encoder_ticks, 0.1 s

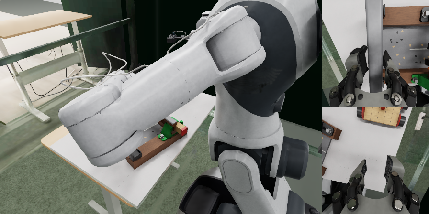R joints -54 -10 46 -127 -14 30 52, 390 -285 216, 48 13 -87, 26 -97 0, 40. L joints 30 -24 -7 -117 12 35 -37, 403 236 147, 47 -13 -87, -27 -96 0, 30. Camera -114 660 698, 44 -67 -60, -83 -55 0
1439,1936,2568,602,1889,2391,2640,40,2386,1772,1964,715,2187,2451,1625,30

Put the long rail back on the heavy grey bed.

1439,1936,2568,602,1889,2391,2640,41,2391,1774,1964,698,2189,2472,1634,0
